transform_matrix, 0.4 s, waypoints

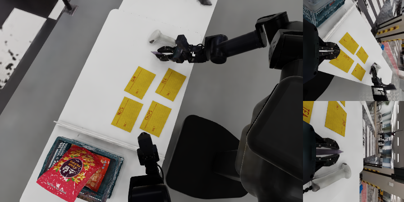R 424 -430 43, 86 -3 -51, -4 -100 0, 21. L 349 44 120, 36 -56 -75, -84 -54 0, 0. Camera 287 123 1044, 9 -26 -96, -95 -32 0
right matrix: 0.506 -0.040 0.862 0.424 -0.022 -0.999 -0.034 -0.430 0.862 -0.002 -0.506 0.043; gripper: 0.021
left matrix: 0.402 -0.841 0.362 0.349 -0.630 -0.541 -0.557 0.044 0.664 -0.004 -0.748 0.120; gripper: 0.000

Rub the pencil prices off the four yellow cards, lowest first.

right matrix: 0.501 -0.040 0.865 0.426 -0.020 -0.999 -0.034 -0.431 0.865 0.000 -0.501 0.027; gripper: 0.000
left matrix: 0.401 -0.841 0.362 0.349 -0.630 -0.541 -0.558 0.051 0.665 -0.004 -0.747 0.126
